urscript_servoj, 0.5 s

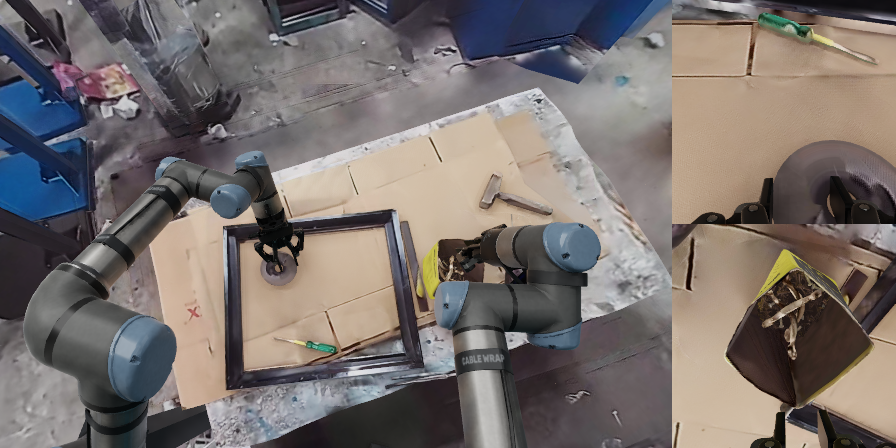R joints -81 -104 -92 -59 103 139, 646 -352 241, 20 26 -95, -78 62 1, 26. L joints -97 -136 -70 -101 63 148, 561 66 35, -59 -38 -71, -55 83 1, 42. Camera 352 -117 1098, 32 7 -95, 22 -98 0
servoj([-1.4051, -1.8207, -1.6056, -1.0374, 1.7944, 2.4297]) # right
rq_move(181) # right
servoj([-1.6853, -2.3807, -1.2179, -1.7623, 1.1075, 2.5907]) # left
rq_move(132) # left

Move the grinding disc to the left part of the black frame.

rq_move(182) # right
servoj([-1.6301, -2.3769, -1.2187, -1.7904, 1.1426, 2.6430]) # left
rq_move(248) # left
